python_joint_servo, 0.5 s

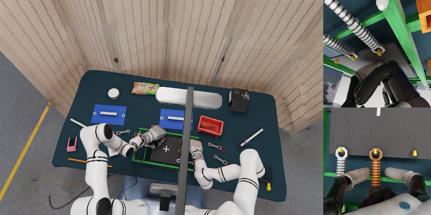R joints 58 -93 17 -115 -3 80 -48, 341 -99 59, -13 35 -93, 99 0 -14, 23, tips 14 95 117, 4 120 150, -8 77 94, -25 82 78, -43 75 77. L joints -82 -84 11 -92 38 41 16, 373 43 59, -45 -42 -79, 80 -58 -14, 0, tips 13 98 105, 43 104 136, 34 76 79, 51 74 70, 61 80 51. Camera 14 26 1205, 46 3 -89, 10 -99 2
right.servo_j([1.007, -1.629, 0.289, -2.009, -0.049, 1.397, -0.835])
right.gripper.move(0.023)
right.move_thumb(0.014, 0.095, 0.117)
right.move_index(0.004, 0.120, 0.150)
right.move_middle(-0.008, 0.077, 0.094)
right.move_ring(-0.025, 0.082, 0.078)
right.move_little(-0.043, 0.075, 0.077)
left.servo_j([-1.425, -1.460, 0.187, -1.614, 0.663, 0.710, 0.272])
left.gripper.move(0.000)
left.move_thumb(0.013, 0.098, 0.105)
left.move_index(0.043, 0.104, 0.136)
left.move_middle(0.034, 0.076, 0.079)
left.move_ring(0.051, 0.074, 0.070)
left.move_little(0.061, 0.080, 0.051)

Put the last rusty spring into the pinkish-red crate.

right.servo_j([0.999, -1.636, 0.276, -2.001, -0.069, 1.389, -0.831])
right.gripper.move(0.017)
right.move_index(0.004, 0.118, 0.149)
left.move_thumb(0.014, 0.098, 0.105)
